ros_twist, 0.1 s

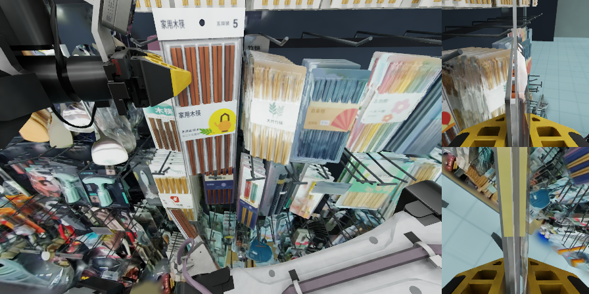R 45 -23 910, 49 -3 -87, 55 -76 34, 9. L 205 38 1294, 29 -96 -4, -96 -29 -2, 9. Camera -62 -26 1365, 79 3 -61, 2 -100 -1

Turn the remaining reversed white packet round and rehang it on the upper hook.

right_twist: {linear: {x: 0.012, y: 0.020, z: 0.012}, angular: {x: -0.10, y: 0.00, z: 0.00}}
right_gripper: {position: 0.000}
left_twist: {linear: {x: 0.039, y: -0.007, z: -0.007}, angular: {x: -0.03, y: 0.00, z: -0.11}}
left_gripper: {position: 0.000}
